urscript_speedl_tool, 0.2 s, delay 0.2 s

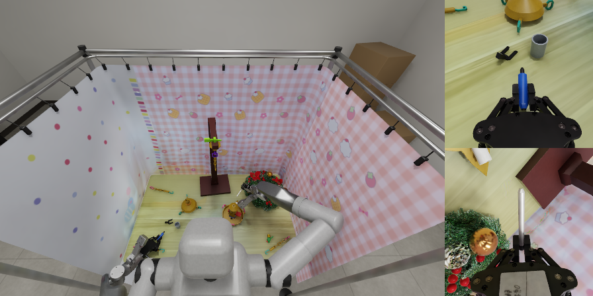R 149 1044 623, -35 77 53, -73 -58 36, 6. L -365 1123 332, 45 41 79, 87 -1 -49, 12. Camera 1173, 1 72 69, 100 -1 0

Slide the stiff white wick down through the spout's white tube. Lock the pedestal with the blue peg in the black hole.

speedl(in_tool([0.003, -0.006, 0.030, 0.01, -0.12, -0.37]), a=5) # right
rq_move(255) # right
speedl(in_tool([0.000, 0.000, 0.000, 0.00, 0.00, 0.00]), a=5) # left
rq_move(251) # left
